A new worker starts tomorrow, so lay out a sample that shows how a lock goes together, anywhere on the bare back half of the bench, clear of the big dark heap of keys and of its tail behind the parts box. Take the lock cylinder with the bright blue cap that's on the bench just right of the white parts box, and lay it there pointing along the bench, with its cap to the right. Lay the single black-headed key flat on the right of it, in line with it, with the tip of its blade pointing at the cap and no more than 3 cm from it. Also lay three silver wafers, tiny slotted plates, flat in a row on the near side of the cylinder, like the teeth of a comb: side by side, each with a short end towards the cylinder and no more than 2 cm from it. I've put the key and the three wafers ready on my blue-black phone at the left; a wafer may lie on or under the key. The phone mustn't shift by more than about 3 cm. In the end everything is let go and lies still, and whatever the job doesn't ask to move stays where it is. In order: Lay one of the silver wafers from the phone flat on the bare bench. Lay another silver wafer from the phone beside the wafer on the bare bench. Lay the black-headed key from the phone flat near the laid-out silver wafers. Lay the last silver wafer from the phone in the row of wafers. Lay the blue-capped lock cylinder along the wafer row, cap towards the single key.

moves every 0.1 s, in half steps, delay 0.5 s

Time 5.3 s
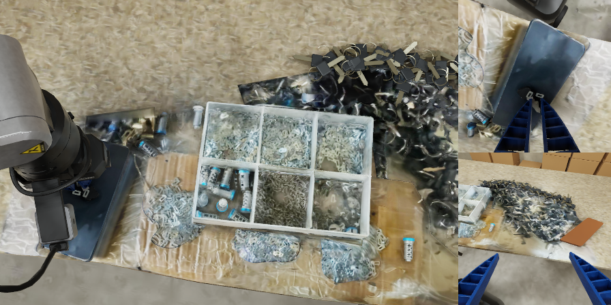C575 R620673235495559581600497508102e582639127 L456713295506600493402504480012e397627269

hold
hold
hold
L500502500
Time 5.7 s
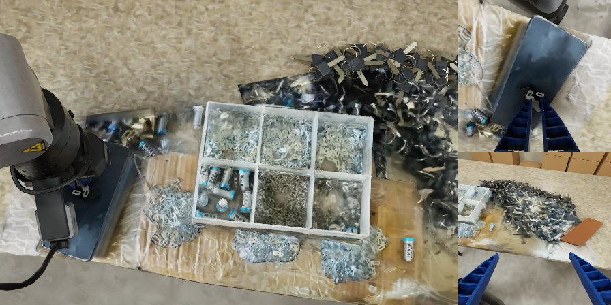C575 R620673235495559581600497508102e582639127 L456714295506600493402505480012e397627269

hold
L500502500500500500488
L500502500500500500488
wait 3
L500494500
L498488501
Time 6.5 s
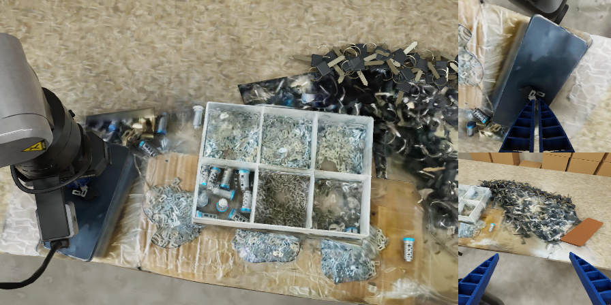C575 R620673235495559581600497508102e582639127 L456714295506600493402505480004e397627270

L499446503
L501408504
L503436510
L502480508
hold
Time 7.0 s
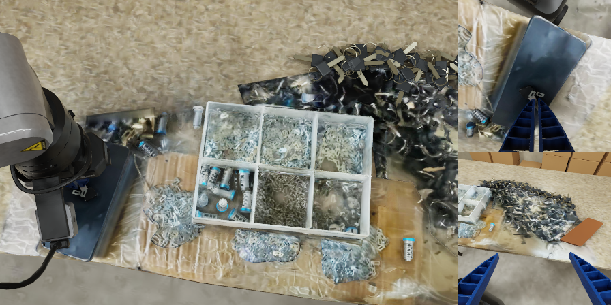C575 R620673235495559581600497508102e582639127 L456713295506600492402504480004e397626269

hold
L502498506e500500500
L506500519501502497496e504506507
L510508537500504494496e509514514
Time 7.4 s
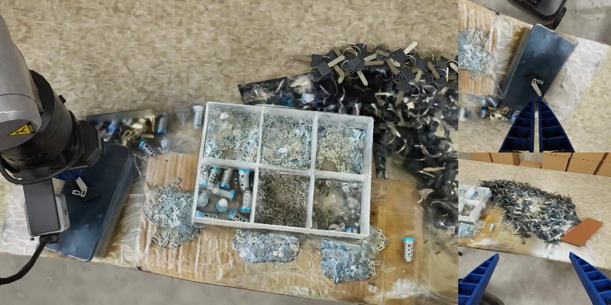C575 R620673235495559581600497508102e582639127 L456702295506600492402504480005e396622268

L513512553499504492496e514522523
L517516566499504492496e520526531
L515520575500506494496e529528537
L513524582503508495496e536528541
L512528584503510497496e541526544
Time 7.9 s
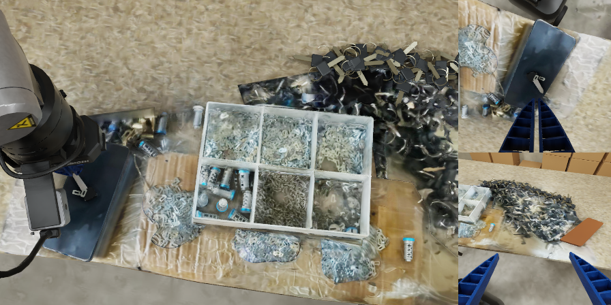C575 R620673235495559581600497508102e582639127 L457702299508599493402507482005e398623270

L510530585502510499496e550524545
L508530584503512501496e556520545
L503528583504514505496e558516543
L500522578506514506496e560510538
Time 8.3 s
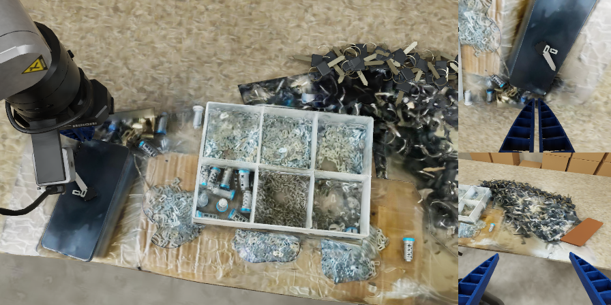C575 R620673235495559581600497508102e582639127 L460706315513599493401512488005e403628277

L497516570507512508496e558506532
L493510565507512510496e557502528
L493504557507512510496e552500524
L492500549507510510496e543500518
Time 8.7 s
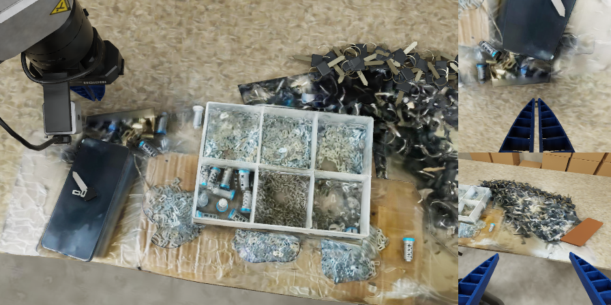C575 R620673235495559581600497508102e582639127 L461713332511599493401511498005e413633285

L494498535504506507496e533498512
L498498520501504504496e521498508
L498498507e507500502
hold
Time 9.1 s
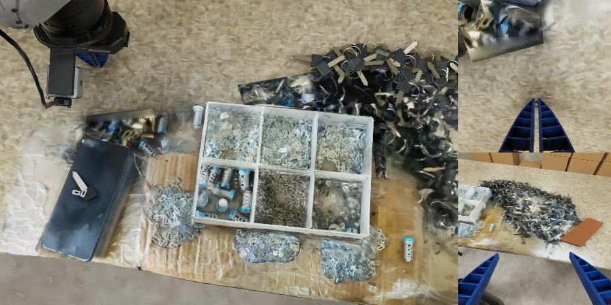C575 R620673235495559581600497508102e582639127 L460715346504600498400504508005e424634291

hold
hold
hold
L502508499
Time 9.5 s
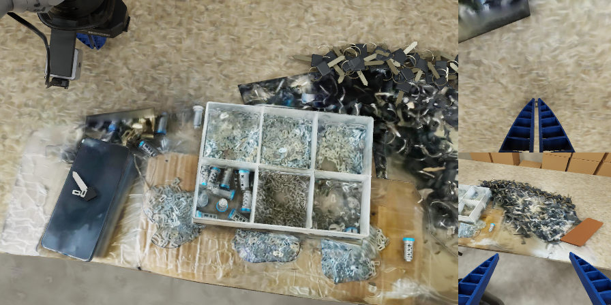C575 R620673235495559581600497508102e582639127 L459715351500600500401500512005e429634293

L502514499
L502516499
L498510501
L498506501
L499508503e504488501
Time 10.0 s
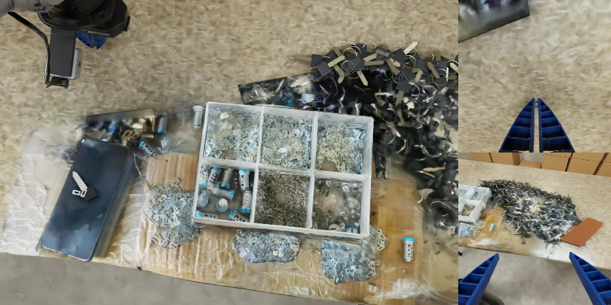C575 R620673235495559581600497508102e582639127 L459715351500600500401500512005e430634293

L498506501500500500514e504488501
L496500501
hold
L501498502501500502492
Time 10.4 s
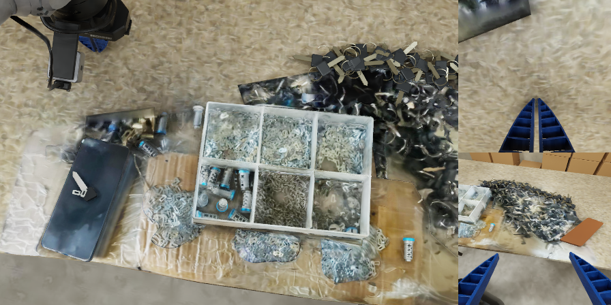C575 R620673235495559581600497508102e582639127 L459717351500600500401500512005e430634293

L501498502501500502491
L503500501502500499495
hold
hold
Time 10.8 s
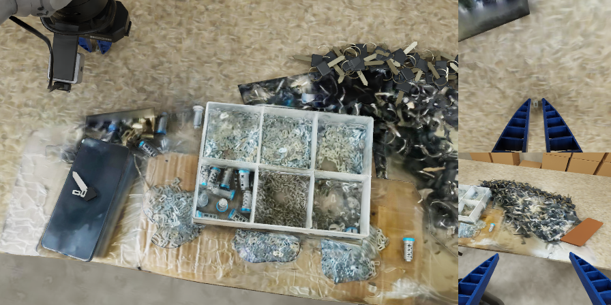C575 R620673235495559581600497508102e582639127 L459718350500600499401500512017e430633293

hold
hold
L498492501
L497484499
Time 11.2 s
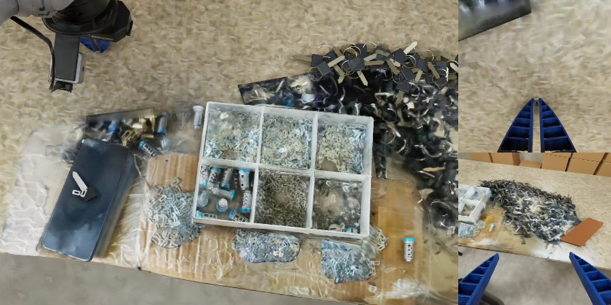C575 R620673235495559581600497508102e582639127 L459718351500600500401500512007e430633293

L500480500
L503480501
L503480501500500500505
L503480501500500500505
L504488501
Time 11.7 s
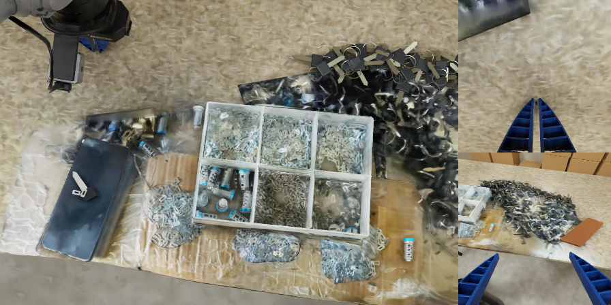C575 R620673235495559581600497508102e582639127 L459716351500600500401500512007e430633293

L504494501e504486501
L503496501e504488501
L499496503
hold
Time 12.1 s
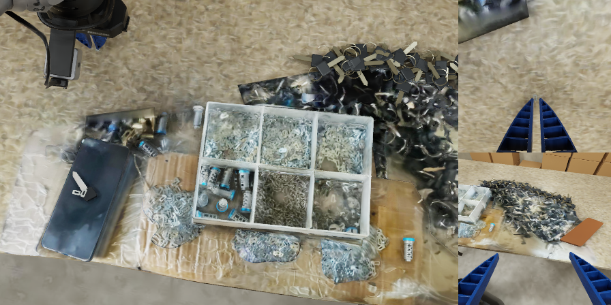C575 R620673235495559581600497508102e582639127 L458713351499600500401499512010e430631293

hold
L500498500e497498499
L498494494500502500500e492494496
L498492486500504500500e481488493
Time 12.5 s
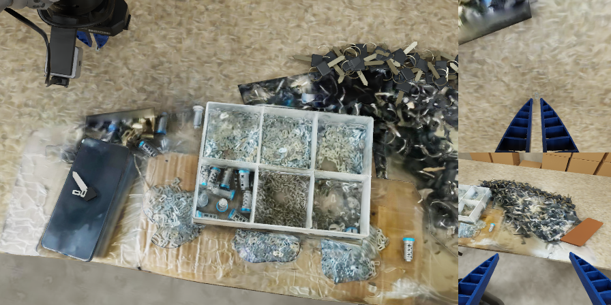C575 R620673235495559581600497508102e582639127 L459713350500600500401500512011e430629293

L499490477502506499500e473484488
L499490469502508499500e465478484
L496490459502510499500e462476480
L496490447500510500500e457474476
L496490436500512500500e455474470
L498490427499512498500e452474467
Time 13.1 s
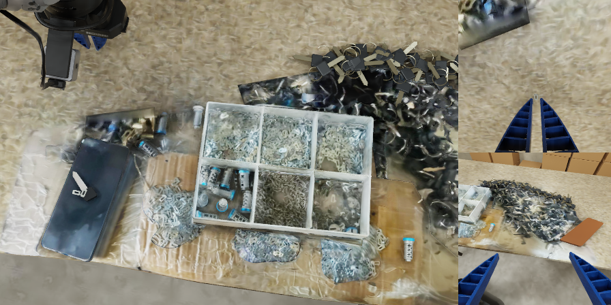C575 R620673235495559581600497508102e582639127 L459711348500600501401500514011e426627291

L499492416497512497500e451476463
L499496410496512495500e452478461
L501498405496510495500e455478458
L500498401496510495500e458482459
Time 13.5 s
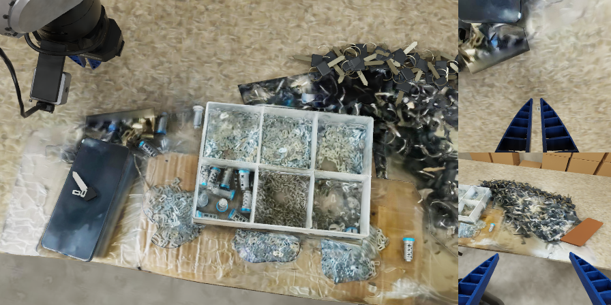C575 R620673235495559581600497508102e582639127 L458709337500600501402500521011e418622286

L503496403496510495500e461486458
L503498409494508495500e467488462
L506498418494508495500e473492467
L505498431496506495500e478494471
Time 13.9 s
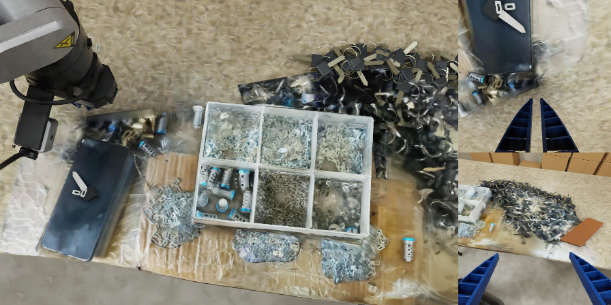C575 R620673235495559581600497508102e582639127 L458708318503600499404504528011e408618279

L505498450498504494500e482496476
L503498470e489498487
L501498489e497498497
hold
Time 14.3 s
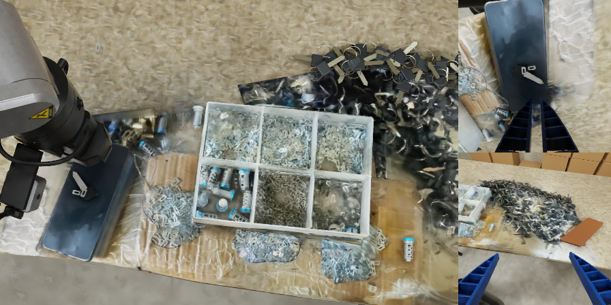C575 R620673235495559581600497508102e582639127 L458708299506600494406508534011e401615271

hold
hold
hold
L500504500
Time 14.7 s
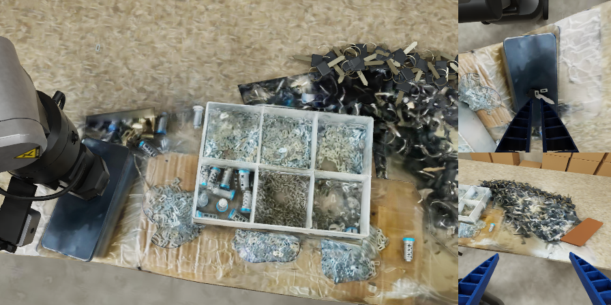C575 R620673235495559581600497508102e582639127 L459708292509599493407510536011e399614268

L500508500
L500510500
L501510497
L499510498
L499510498
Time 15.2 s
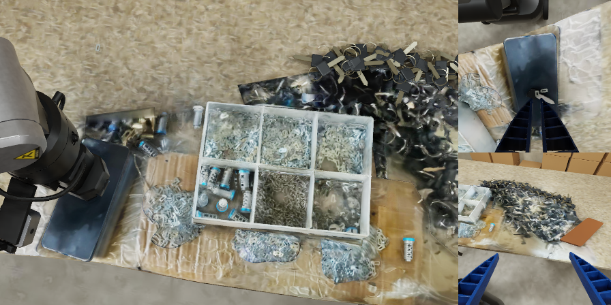C575 R620673235495559581600497508102e582639127 L459708292509599494407511536011e399614268

L499510498
L499510498498502501500
L500510500
L500510500
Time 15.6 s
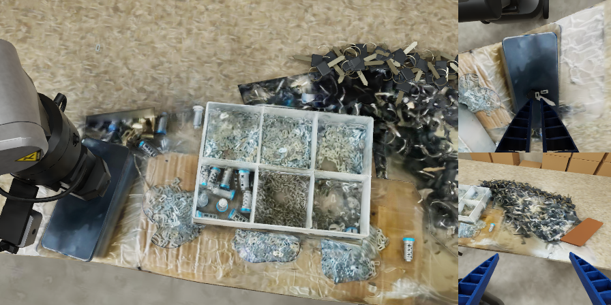C575 R620673235495559581600497508102e582639127 L459710292509599494407511536011e399615268

L500510500
L500508500
L500506500
L500506500
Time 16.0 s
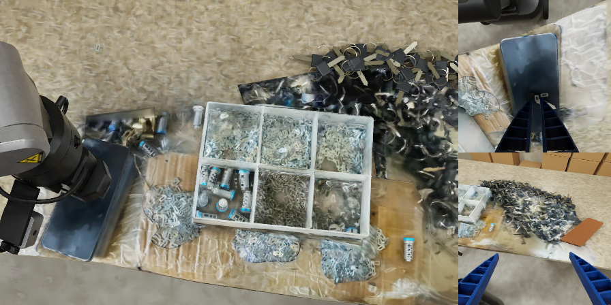C575 R620673235495559581600497508102e582639127 L459711292509599493408511537011e399615269

L500506500
L498504501
L498504501
L500500500
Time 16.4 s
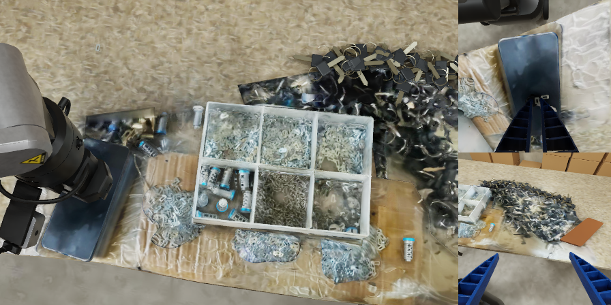C575 R620673235495559581600497508102e582639127 L459713292509599493408511537011e400615269

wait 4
L500502500
L500502500500500500489
L500502500500500500489
hold
hold
hold
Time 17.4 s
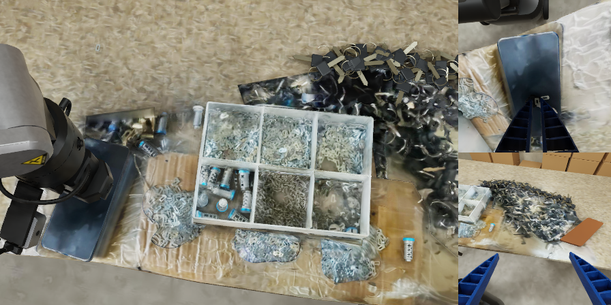C575 R620673235495559581600497508102e582639127 L459713292509599493408511537011e400616270

L498494501
L498488501
L499476503
L501468504
L503478503
L503492501
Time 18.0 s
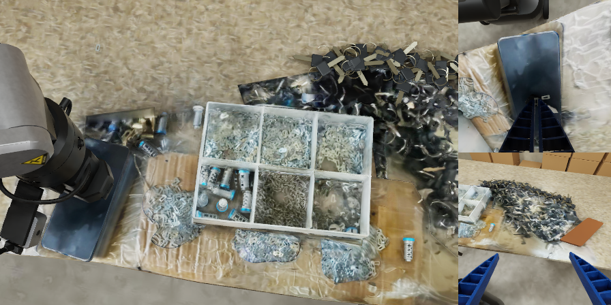C575 R620673235495559581600497508102e582639127 L459713292509599493408511537004e400615270

hold
hold
hold
L500498506e500500500
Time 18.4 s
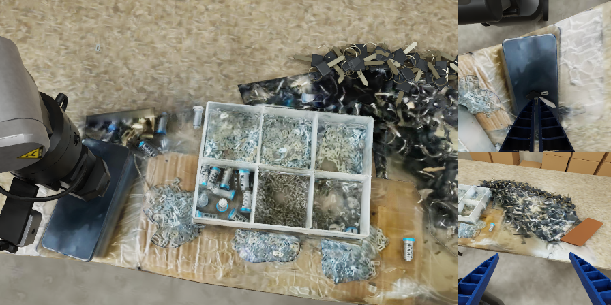C575 R620673235495559581600497508102e582639127 L459709292509599493407511536004e399615268

L499500523503500501496e506502506
L496502545503496503496e514504517
L495502564503494503496e521504525
L494502580504494505496e527508531
L493504590504492507496e533512538
L495504598506490505496e536514541
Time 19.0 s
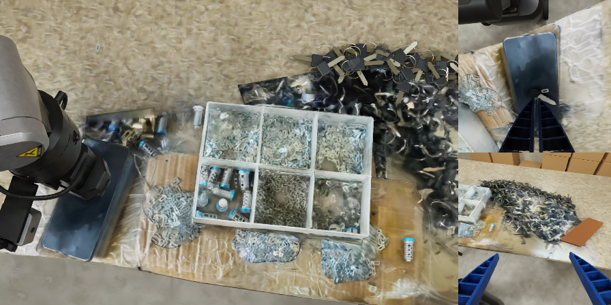C575 R620673235495559581600497508102e582639127 L459708294508599493407510536004e400615269

L494506600506490505496e540516540
L494506599504488505496e545520542
L496506594504488505496e549524541
L499508589503488503496e548526539
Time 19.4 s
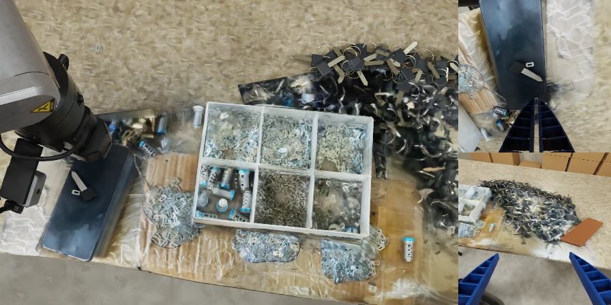C575 R620673235495559581600497508102e582639127 L458709310505600497406506533004e405616275

L500510580501488502496e549530537
L499512570501488502496e548530531
L500514559500488500496e546528527
L500514546498490501496e543526522
